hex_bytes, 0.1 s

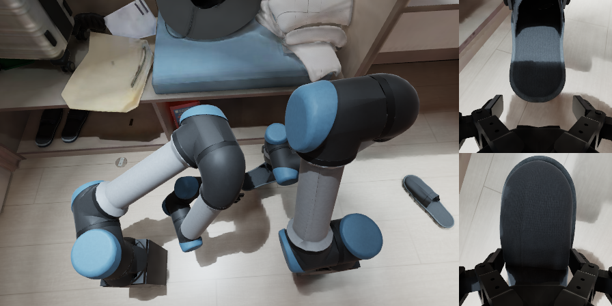R 167 1010 459, 8 100 4, 43 0 -90, 75. L 20 1043 391, 64 71 29, 41 0 -91, 85. Camera 1175, -1 89 46, 100 1 0

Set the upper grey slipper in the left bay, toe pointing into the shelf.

8008008008008008009288A68038BD8058097F500B
